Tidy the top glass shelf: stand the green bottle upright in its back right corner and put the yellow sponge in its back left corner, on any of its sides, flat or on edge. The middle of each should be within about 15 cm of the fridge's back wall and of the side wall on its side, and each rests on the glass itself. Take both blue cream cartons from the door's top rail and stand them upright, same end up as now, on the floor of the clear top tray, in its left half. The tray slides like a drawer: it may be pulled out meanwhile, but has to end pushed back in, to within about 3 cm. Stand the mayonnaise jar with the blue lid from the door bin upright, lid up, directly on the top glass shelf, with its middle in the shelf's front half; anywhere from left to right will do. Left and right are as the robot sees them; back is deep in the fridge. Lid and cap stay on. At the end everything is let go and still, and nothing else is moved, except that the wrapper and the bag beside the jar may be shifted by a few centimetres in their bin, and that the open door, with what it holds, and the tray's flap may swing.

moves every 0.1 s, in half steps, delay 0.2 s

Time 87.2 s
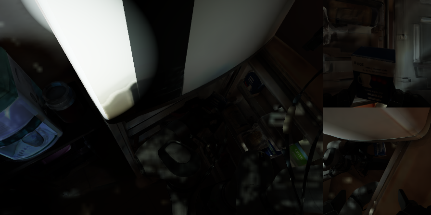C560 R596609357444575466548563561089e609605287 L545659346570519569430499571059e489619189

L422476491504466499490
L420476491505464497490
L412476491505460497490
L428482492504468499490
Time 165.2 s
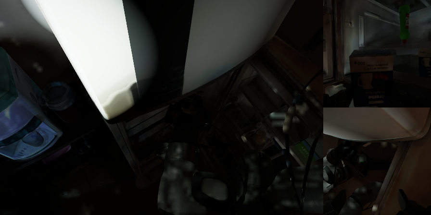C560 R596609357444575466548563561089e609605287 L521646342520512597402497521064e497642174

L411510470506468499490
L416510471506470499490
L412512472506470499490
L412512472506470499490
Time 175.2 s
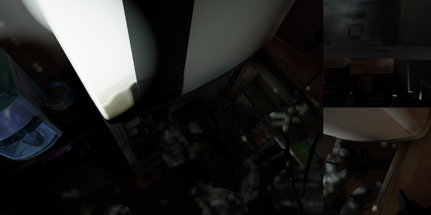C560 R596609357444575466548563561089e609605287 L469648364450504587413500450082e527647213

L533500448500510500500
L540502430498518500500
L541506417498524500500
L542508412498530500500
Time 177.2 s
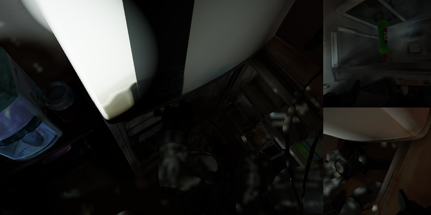C560 R596609357444575466548563561089e609605287 L509663357504520598400492505046e514646188

L560538525490522506500e518508519
L562540526488522505500
L568544525486526505500
L580550528484530506500
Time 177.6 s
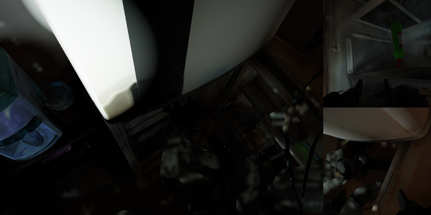C560 R596609357444575466548563561089e609605287 L519667361515525596402490518042e515646190

L560540523488522505500
L562542524486522505500
L570546524484526506500
L576550525482530506500
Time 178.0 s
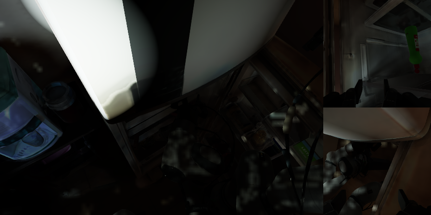C560 R596609357444575466548563561089e609605287 L529672363526531592405489530042e516644193

L582552526482532506500
L584554529480534507500
L574550525482532506500
L576550525480534505500
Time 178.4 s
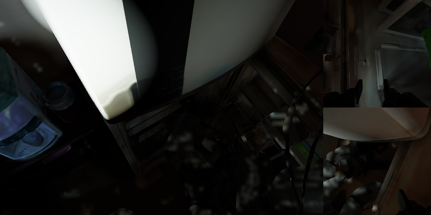C560 R596609357444575466548563561089e609605287 L540678366537539584411489545042e518641199

L575550523478536507500
L564544518480530505500
L558540516482530506500
L555538511483530504500
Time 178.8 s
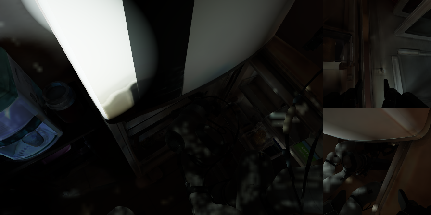C560 R596609357444575466548563561089e609605287 L550684370549548573420491559042e519636207

L551538509483528504500
L544534507484524504500
L538530505486522505500
L533530502487520503500
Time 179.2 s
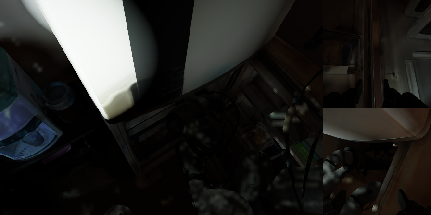C560 R596609357444575466548563561089e609605287 L557686371556554563428493569042e519632215

L529530499487518503500
L527530498487518503500
L527530498487518503500
L527530498487516503500
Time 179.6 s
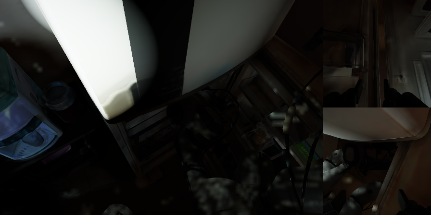C560 R596609357444575466548563561089e609605287 L561688373560558555435496576042e519629221

L523528498489514503500
L517526496491510502500
L512526495493506502500
L510526492494504501500
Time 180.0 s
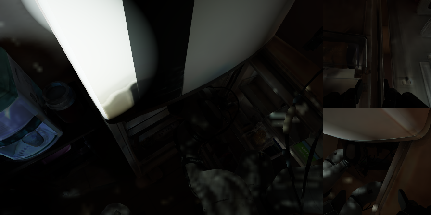C560 R596609357444575466548563561089e609605287 L563689374562561549440498580042e518628225

L509526490494504501500
L508526492494504501500
L506522493
L502514499
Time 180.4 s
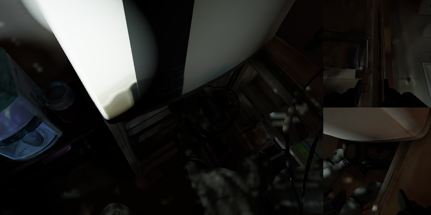C560 R596609357444575466548563561089e609605287 L564690373563562547441499581042e518628226

L500506500
hold
hold
hold
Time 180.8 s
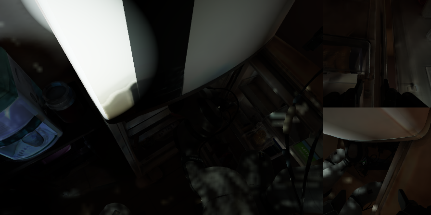C560 R596609357444575466548563561089e609605287 L565692373564563545442500581042e519628226

hold
L503508503496498507500
L509516506493498513500
L514520512488496516500
L515524516486494517500
L512524519486492517500
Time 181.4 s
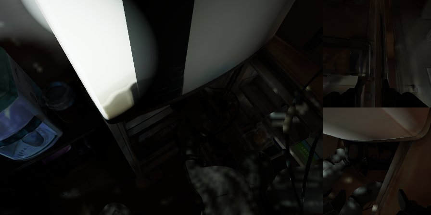C560 R596609357444575466548563561089e609605287 L565693372562566543443499582042e519629227

L507526520488492516500
L503524521490492514500
L499524520493494513500
L498518516496494509500
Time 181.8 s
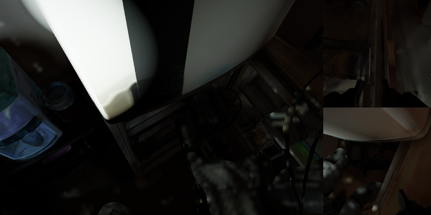C560 R596609357444575466548563561089e609605287 L567696374556573539443501582042e520630231

L499514512496494507500
L500516508497494505500
L502520507497494505500
L503524505497494505500
